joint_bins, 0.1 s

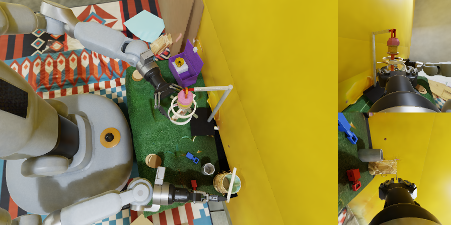R joints -71 73 20 88 -69 -23 13, 596 -335 120, 96 -27 1, -1 -1 100, 17. L joints 45 -48 11 -92 -44 -1 35, 508 -16 182, 39 -91 -11, -91 -40 5, 89. Camera 422 -247 848, 7 34 -94, 98 -19 0

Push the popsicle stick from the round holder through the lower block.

129 128 128 127 128 128 128 43 128 128 128 128 128 128 128 197
